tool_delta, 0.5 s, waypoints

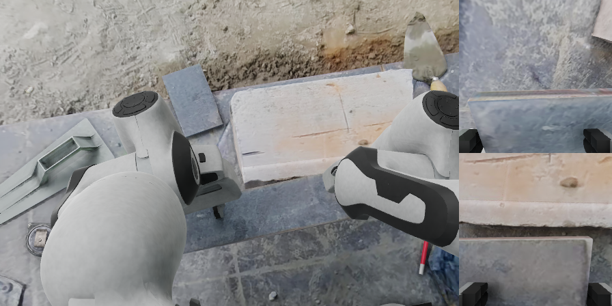R 253 918 222, -13 98 -13, 98 15 16, 78. L -65 923 162, 24 87 -43, 96 -13 26, 78. Camera 1059, 0 96 30, 100 0 0

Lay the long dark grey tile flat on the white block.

R507484492498496501500 L504539489502498501500
